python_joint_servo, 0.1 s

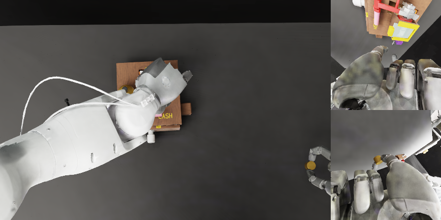R joints 135 -82 -99 101 -71 -41 14, 297 -375 84, 20 46 -86, -93 37 -2, 20, tips -47 -78 193, -44 -105 193, -23 -75 100, -5 -78 94, 15 -85 83. L joints 111 -11 -47 82 -86 -12 -18, 513 -54 166, 27 -9 -96, 77 -58 27, 25, tips -42 80 195, -40 113 194, -17 77 102, 2 78 96, 21 80 84. Camera 260 -6 1026, 23 -3 -97, -11 -99 0
right.servo_j([2.354, -1.429, -1.721, 1.766, -1.232, -0.719, 0.238])
right.gripper.move(0.020)
right.move_thumb(-0.047, -0.078, 0.193)
right.move_index(-0.044, -0.105, 0.193)
right.move_middle(-0.023, -0.075, 0.100)
right.move_ring(-0.005, -0.078, 0.094)
right.move_little(0.015, -0.085, 0.083)
left.servo_j([1.936, -0.188, -0.825, 1.435, -1.507, -0.209, -0.308])
left.gripper.move(0.025)
left.move_thumb(-0.042, 0.080, 0.195)
left.move_index(-0.040, 0.113, 0.194)
left.move_middle(-0.017, 0.077, 0.102)
left.move_ring(0.002, 0.078, 0.096)
left.move_little(0.021, 0.080, 0.084)

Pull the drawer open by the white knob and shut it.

right.gripper.move(0.000)
left.servo_j([2.019, -0.175, -0.937, 1.539, -1.727, -0.285, -0.258])
left.gripper.move(0.027)
left.move_thumb(-0.041, 0.081, 0.195)
left.move_index(-0.040, 0.112, 0.194)
